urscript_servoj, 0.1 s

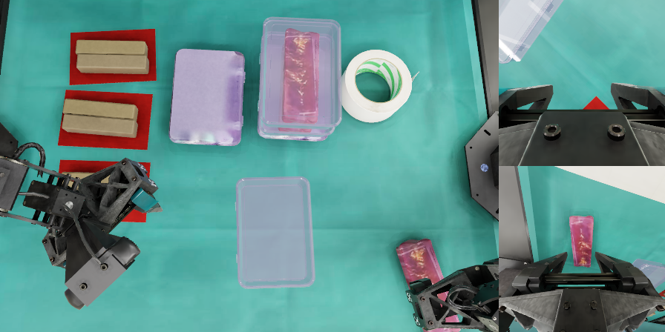R joints 45 -6 46 -1 50 -58, -184 -289 57, 0 0 -100, -25 97 0, 64. L joints -18 -12 48 -2 28 35, -95 148 94, -13 -42 -90, -66 71 -24, 64. Camera -134 10 680, 21 -3 -98, 0 -100 3
servoj([0.7866, -0.1090, 0.8098, -0.0095, 0.8694, -1.0093]) # right
rq_move(2) # right
servoj([-0.3095, -0.2051, 0.8336, -0.0337, 0.4850, 0.6095]) # left
rq_move(3) # left

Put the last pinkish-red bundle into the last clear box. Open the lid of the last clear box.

rq_move(1) # right
servoj([-0.3354, -0.1738, 0.8586, -0.0443, 0.3126, 0.7642]) # left
rq_move(2) # left
